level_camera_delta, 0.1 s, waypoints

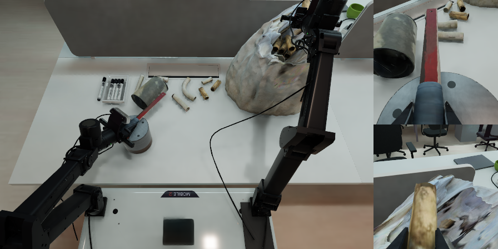R 395 442 682, 20 28 94, 98 0 -21, 23. L -204 747 438, 55 42 73, 79 4 -62, 26. Camera 879, 1 86 51, 100 -1 0

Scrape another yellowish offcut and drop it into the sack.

R499500500500500500477 L505510492495503499474
